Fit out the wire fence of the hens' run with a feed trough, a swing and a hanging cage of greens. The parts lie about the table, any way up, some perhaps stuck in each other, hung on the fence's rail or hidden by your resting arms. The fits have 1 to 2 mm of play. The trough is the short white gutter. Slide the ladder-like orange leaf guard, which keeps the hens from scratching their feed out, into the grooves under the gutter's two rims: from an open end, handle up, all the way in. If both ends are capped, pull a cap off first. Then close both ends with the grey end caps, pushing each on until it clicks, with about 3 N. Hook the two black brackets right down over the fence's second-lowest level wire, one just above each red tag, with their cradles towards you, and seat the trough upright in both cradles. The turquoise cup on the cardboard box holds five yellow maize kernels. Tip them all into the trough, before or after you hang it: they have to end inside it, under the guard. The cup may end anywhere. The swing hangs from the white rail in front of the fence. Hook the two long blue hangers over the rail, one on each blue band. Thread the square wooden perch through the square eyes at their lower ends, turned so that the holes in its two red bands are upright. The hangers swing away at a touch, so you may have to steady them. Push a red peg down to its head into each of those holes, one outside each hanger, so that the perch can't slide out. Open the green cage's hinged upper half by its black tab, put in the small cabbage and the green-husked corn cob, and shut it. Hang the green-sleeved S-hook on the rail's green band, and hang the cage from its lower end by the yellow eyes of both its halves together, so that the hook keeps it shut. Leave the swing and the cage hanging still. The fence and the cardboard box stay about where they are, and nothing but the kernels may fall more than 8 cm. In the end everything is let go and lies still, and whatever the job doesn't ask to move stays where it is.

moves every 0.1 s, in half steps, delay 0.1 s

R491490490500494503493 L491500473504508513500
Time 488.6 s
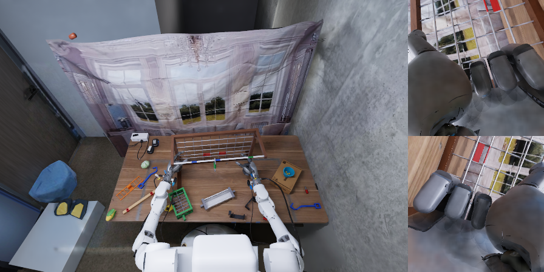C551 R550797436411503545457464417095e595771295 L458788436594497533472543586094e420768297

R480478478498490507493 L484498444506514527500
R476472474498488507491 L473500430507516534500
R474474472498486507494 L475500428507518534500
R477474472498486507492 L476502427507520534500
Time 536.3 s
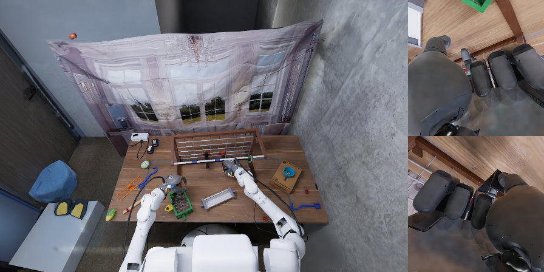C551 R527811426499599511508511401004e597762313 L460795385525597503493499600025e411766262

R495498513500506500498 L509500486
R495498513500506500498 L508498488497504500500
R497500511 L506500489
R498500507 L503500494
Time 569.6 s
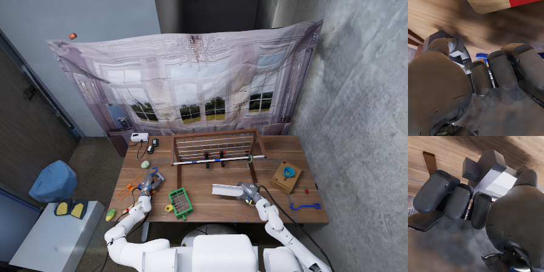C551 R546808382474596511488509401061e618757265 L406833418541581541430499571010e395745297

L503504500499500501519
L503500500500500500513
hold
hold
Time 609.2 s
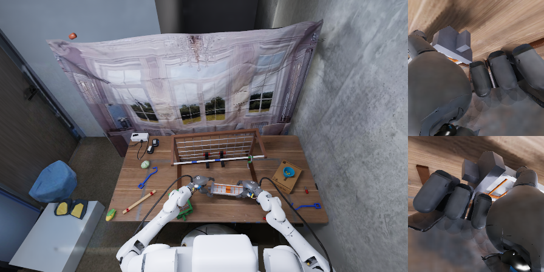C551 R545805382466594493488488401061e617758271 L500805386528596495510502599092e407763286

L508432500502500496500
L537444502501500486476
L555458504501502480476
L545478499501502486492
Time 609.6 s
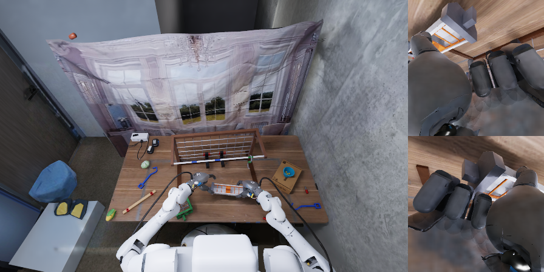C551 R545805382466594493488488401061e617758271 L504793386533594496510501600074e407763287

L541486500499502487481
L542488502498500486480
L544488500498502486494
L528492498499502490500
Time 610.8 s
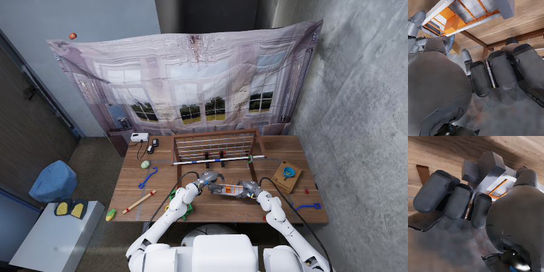C551 R545805382466594493488488401061e617758271 L520788387550586494511500599028e416769289

L510498499
L506498497
hold
L503498500
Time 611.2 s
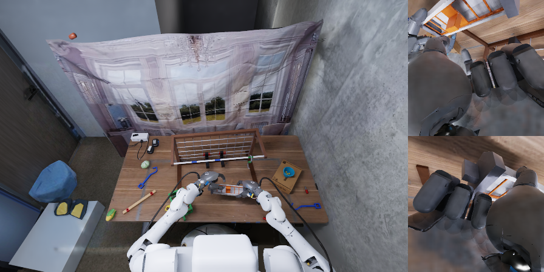C551 R545805382466594493488488401061e617758271 L521788386551586494511500599028e417769288

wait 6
L511520498499500499500
L521538497
L526542493497502497500
L520530492
L514524495
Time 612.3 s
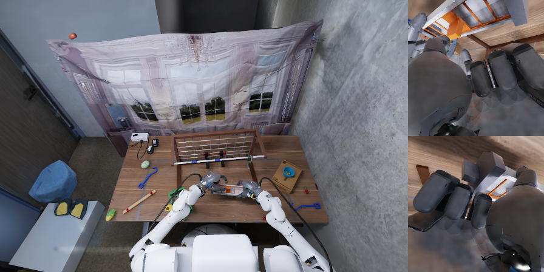C551 R545805382466594493488488401061e617758271 L524793386552585493511501599028e419770288

L513520496
L513520496
L510516496
L510514496
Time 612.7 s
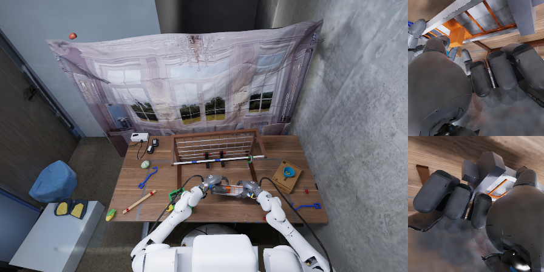C551 R545805382466594493488488401061e617758271 L527797386552585493511501599028e420771288

L509512498
L510512496
L509512498
L507508499
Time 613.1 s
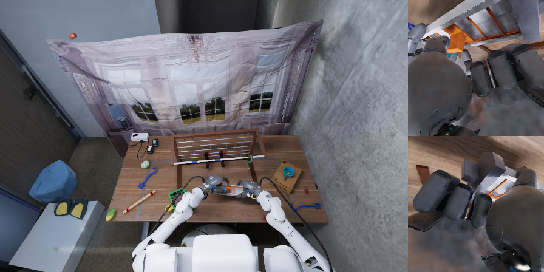C551 R545805382466594493488488401061e617758271 L528800385552585493511501599028e421772288

L504502499
L501498499
L500498500500500500472
L500498500500500500472
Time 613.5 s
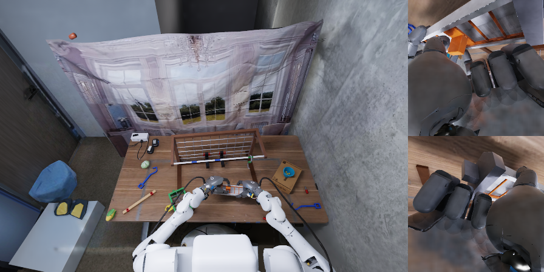C551 R545805382466594493488488401061e617758271 L529801385552585493512501599019e422772288

L500498500500500500493
L500498500500500500493
L500498500500500500493
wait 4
R501500501500502500522
R501500501500502500522
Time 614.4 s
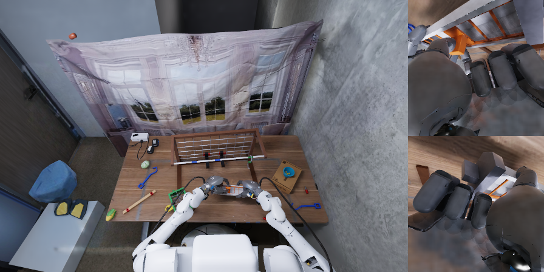C551 R545805382466594493488488402061e617758271 L529800385552585493511502599010e422772288

R500500500500502500517
hold
hold
hold
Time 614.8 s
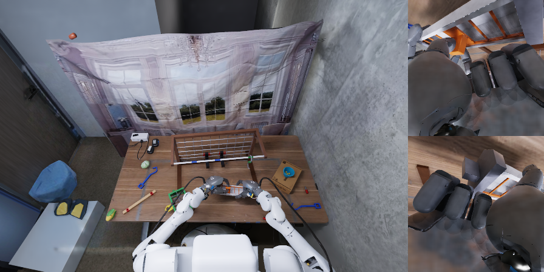C551 R545805382466594493487488402077e617758271 L529800385552585492512502599010e422772288

hold
R508482500
R515464502
R525438507
R531422507
R521446508
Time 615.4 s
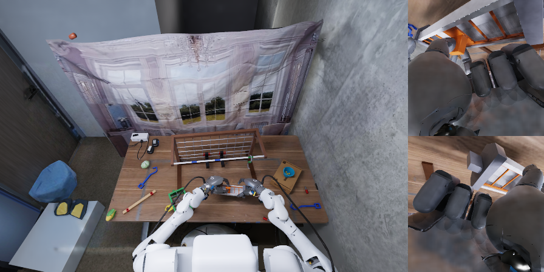C551 R548797382465593492487487402077e619757272 L529800385552585493511502599010e422772288

R510478507
hold
hold
R528502512502496485500 L507494502501502507493
R556504525504492469500 L511488503501504516493
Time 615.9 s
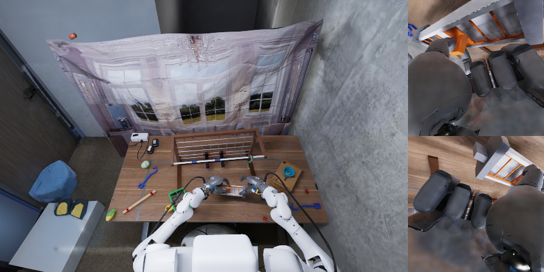C551 R551793383468594493487488402077e620754273 L529801385551586493511502599010e422772289

R568504535506490462500 L518476516505504514493
R565504532504490461500 L520472531509504513493
R565504532504492461500 L512482543512500510493
R565504532503492462500 L506488554515498508493
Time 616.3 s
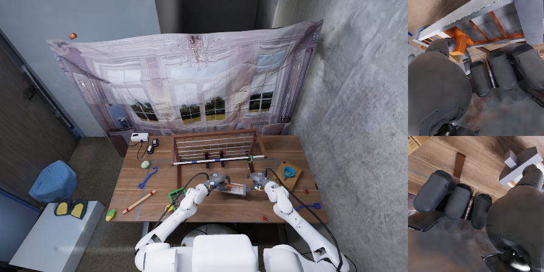C551 R564794389494600495491495401077e626746280 L531798390542591496513499599010e424771295

R565506532503492462500 L499496558514494503493
R565506532506492462500 L496498558514494501493
R564508531504490463500 L492502556513494499493
R564510531503490462500 L488504558510492499493
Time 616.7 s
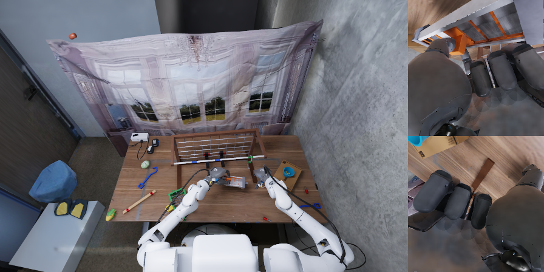C551 R577795396521598499496500400077e629739287 L530797401540592507509489599010e427770300

R567506531503492462500e496496522 L485502557510492499493
R564508531503492462500e495506518 L485500557510492496493
R564508531502492463500 L482500557507492496493
R562508529502492463500 L479502557506490497493
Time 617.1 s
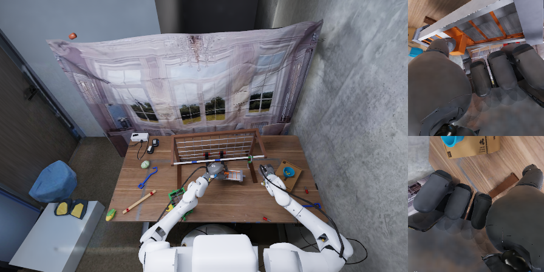C551 R591796402547588504503503400077e629737291 L527798412541590515504482598010e428770303

R567506531503492462500 L478498559506490497493
R565510530503492462500 L478496559504492496493
R567510528503492462500e493516507 L476496557502494493493
R565512527502492463500e491518505 L474494557500492494493
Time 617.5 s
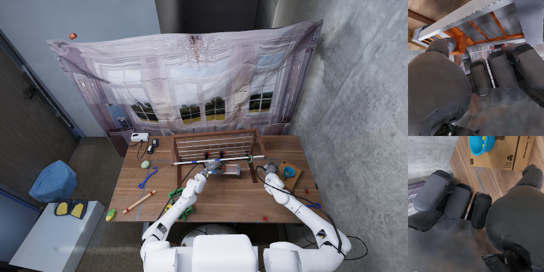C551 R604796409569571511511504401077e629736295 L523798422542588520498479598010e431769307

R565514527503494465505 L471494557499492496493
R567512528503492465505 L471490557497494494493
R558512525501492466500 L470488553495496494493
R552510521501494472500 L473488544495496494493
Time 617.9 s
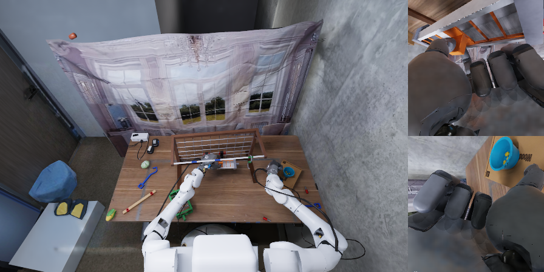C551 R617798415584551517518504402081e627739296 L518798433545587520493481598010e432767312

R540510517501496477500 L477490534496496496493
R525506510501498486500 L488494519
R518506508499498490500 L487492518494498497493
R519502509500498489500 L482488522494498497493
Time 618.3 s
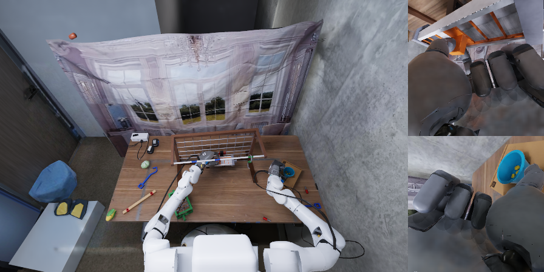C551 R624799418590538520521502402081e627740297 L515798437547587517491485598010e432765315

R521502511500498489500e493512498 L479482527496498498493
R517504509500498492500e494512497 L483480526
R517506504502498493500 L491492514497498497493
R517506504500498492500 L494496508
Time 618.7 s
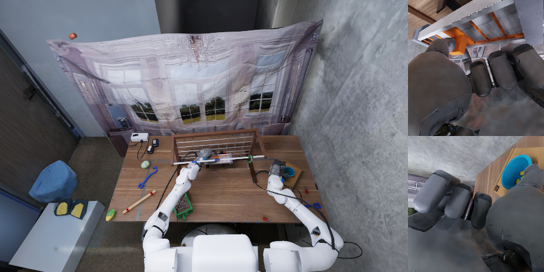C551 R627799420592531522523501403081e626742297 L511796441547587516490488599010e432763318

R515508502499498493500 L494496508496500498493
R515506505499498493500 L494494511
R510500505 L497492508
R504502502 L498494504
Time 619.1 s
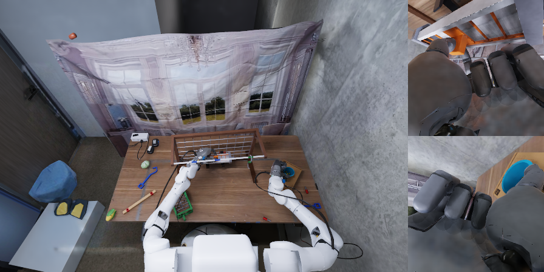C551 R630799421594527523524500403081e625742297 L510796442548587514489490599010e433762319

hold
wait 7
L501512507499498499493
L501524516500496500493
L499530514
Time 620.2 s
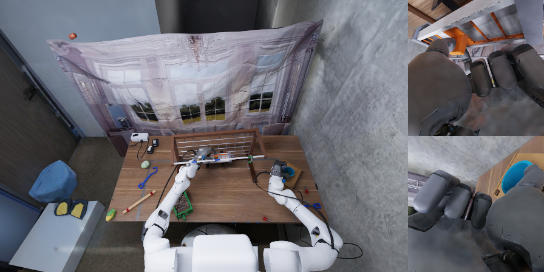C551 R630800421594526523524500403081e625742298 L510797444548586514488490599010e433762320

L501528507
L500526503
L501526501
L501516499
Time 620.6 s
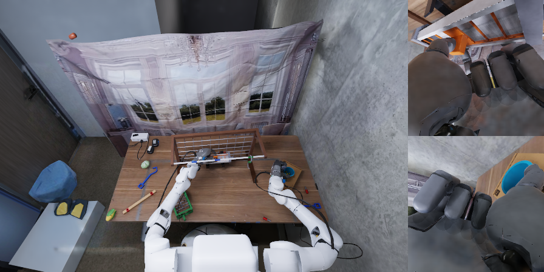C551 R630800421594526523524500403081e625742298 L510802445548586515488490599010e435762321

L501514499
L501516499
L501518499
L501516499
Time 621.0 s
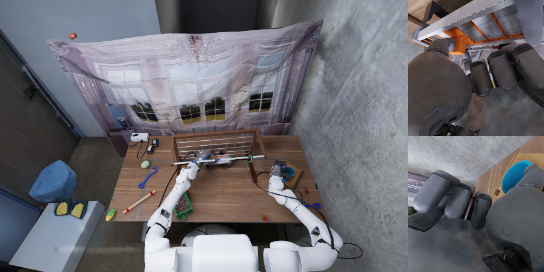C551 R630800421594526523524500403081e625742298 L510805445548586515488490599010e436762321

L500516500
L500516500
L500512500
L503506500
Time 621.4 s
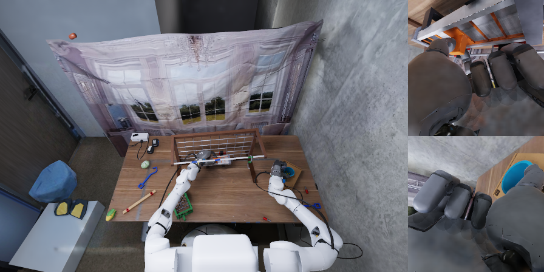C551 R630800421594526523524500403081e625742298 L510808445548586514488490599010e437762321

hold
L503500500501498501514
L500500500501498501513
L503500497500500500508
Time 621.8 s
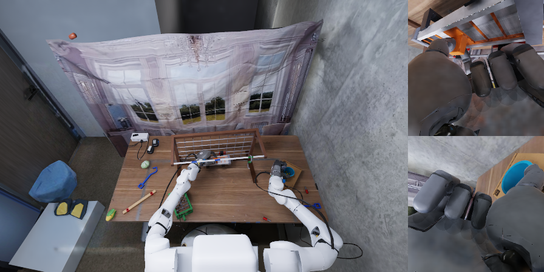C551 R630800421594526523524500403081e625742298 L510808445548587515487490599013e437762321

L500506497
L497508497
L499506499
L499504499
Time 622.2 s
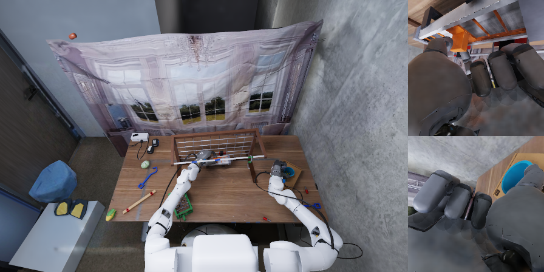C551 R630800421594526523524500403081e625742298 L510808445548586515487490599017e437762321

hold
hold
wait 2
R500530500500502500500
R501560501
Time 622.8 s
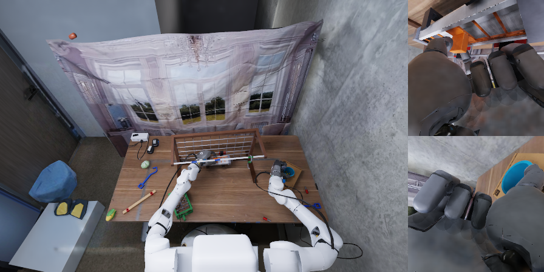C551 R631800421594526523524500403081e625743298 L510808445548587515487490599017e437762321

R500566497
R516546499
R529532505500502500500
R535520506
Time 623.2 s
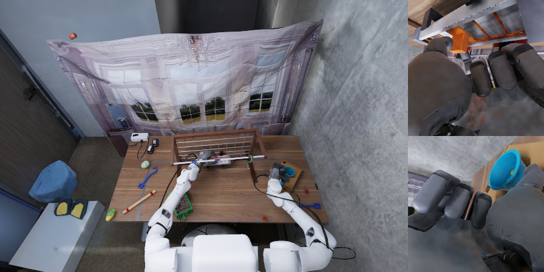C551 R632811421594526523524500403081e622747298 L510808445548587515487490599017e437762321

R532512506
R528504507
R527504505
R520502504
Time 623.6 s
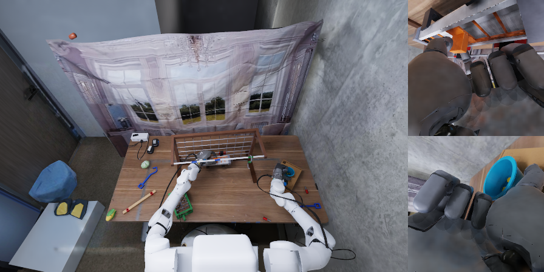C551 R637813423594526522523500403081e621748299 L510808445548587515487490599017e437762321

R514500501
R507498502501502501460
R504498502503502500460
R501498501501502499460
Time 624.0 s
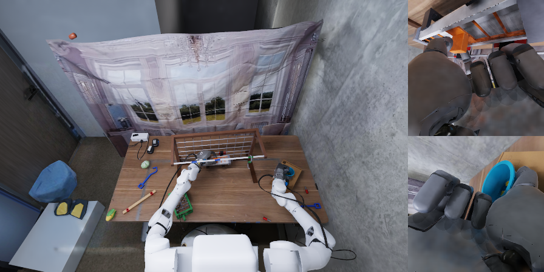C551 R640814423594526522523500403060e621748299 L510808445548587515487490599017e437762321

R503498500500500500460
R503500500500500500460
R501498499500500500460
R499478499
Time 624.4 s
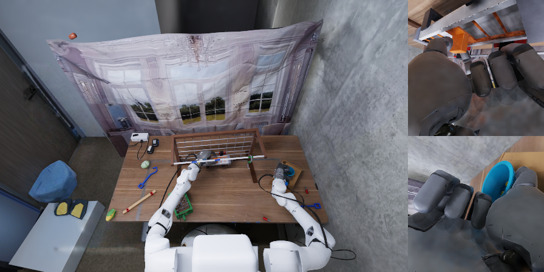C551 R640814423594526522523500403060e621747299 L510808445548587515487490599017e437762321

R499456499
R500440503
R499440501
R499466501
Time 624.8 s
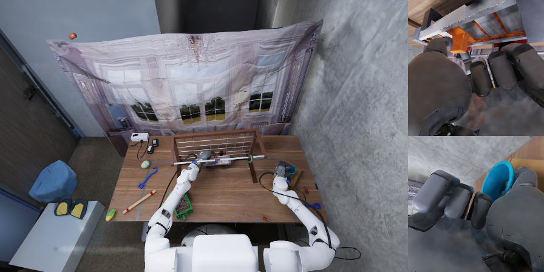C551 R640805423594526522522500403060e624744298 L510808445548587515487490599017e437762321

R499488501
hold
hold
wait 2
R496494472504494513490 L489478497
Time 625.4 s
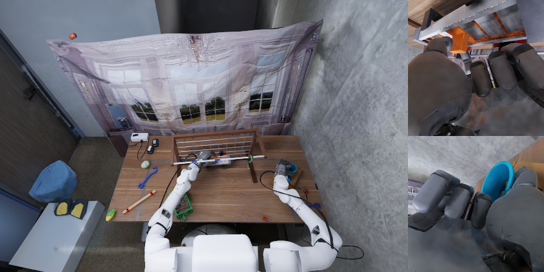C551 R640802423594526522523500403060e626740297 L510808445548587515487490599017e436762321

R490484444507486529490 L478458493
R483482434507484531490 L465446491
R473488435506484530490 L459448488
R467498446505486526490e519432453 L446470479500494500500
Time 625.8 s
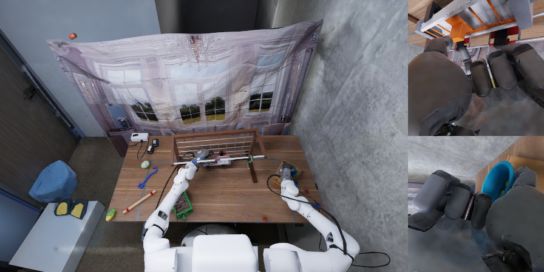C551 R637799414585543531529511405060e633728288 L506801443547587514488491599017e432762318

R465504456503488521490e505474449 L436488472499492501500
R466508458502492526490 L432502465497492503500
R462504462503494524490 L431504466497492503500
R456504467505494523490e496544433 L431504466497492503500
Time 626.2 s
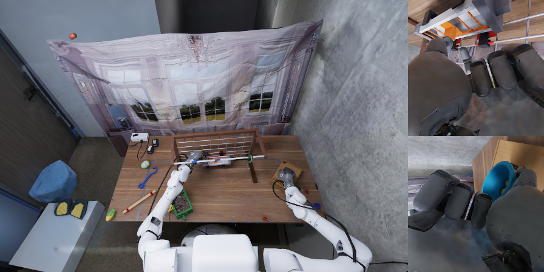C551 R629799406573556539534520408060e635721279 L494798438546588515483492598017e424764310

R450508470503494524490e492562429 L431504466497492503500
R444504478506496527490 L429498467500490503505
R435496489510498526490 L428494469501490501505
R431504484509498524490 L429492470501490501500
